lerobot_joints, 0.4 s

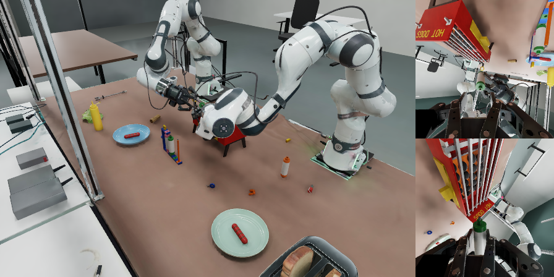R joints 14 27 17 -109 72 109 99, 424 -21 237, -44 85 -30, -66 -8 74, 28. L joints -4 28 -17 -102 -68 98 -65, 480 86 285, -46 -85 -27, 88 -40 -25, 48. Camera 1126 908 806, -53 -65 -55, -78 63 0
{"right_j1.pos": 13.6, "right_j2.pos": 27.4, "right_j3.pos": 17.0, "right_j4.pos": -108.7, "right_j5.pos": 71.8, "right_j6.pos": 109.0, "right_j7.pos": 98.8, "right_grip.pos": 33, "left_j1.pos": -4.2, "left_j2.pos": 28.4, "left_j3.pos": -17.3, "left_j4.pos": -102.0, "left_j5.pos": -67.6, "left_j6.pos": 98.1, "left_j7.pos": -65.3, "left_grip.pos": 58}

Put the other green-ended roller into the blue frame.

{"right_j1.pos": 13.9, "right_j2.pos": 27.9, "right_j3.pos": 16.9, "right_j4.pos": -107.0, "right_j5.pos": 71.3, "right_j6.pos": 108.4, "right_j7.pos": 100.6, "right_grip.pos": 0, "left_j1.pos": -4.2, "left_j2.pos": 28.4, "left_j3.pos": -17.3, "left_j4.pos": -102.0, "left_j5.pos": -67.6, "left_j6.pos": 98.1, "left_j7.pos": -65.3, "left_grip.pos": 57}
